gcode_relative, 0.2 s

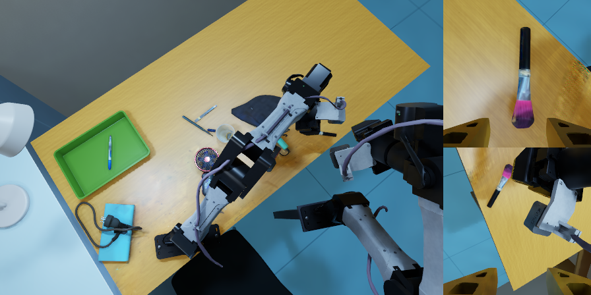R 167 -243 261, 49 -4 -87, 84 28 47, 32. L 281 -226 74, -16 -49 -85, -96 29 1, 36. Camera 48 107 868, 25 -4 -97, -18 -98 -1

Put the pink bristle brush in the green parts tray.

T2 G91 G1 X-7.7 Y-11.9 Z-18.2 A-0.1 B-0.1 C-0.7 S37.3
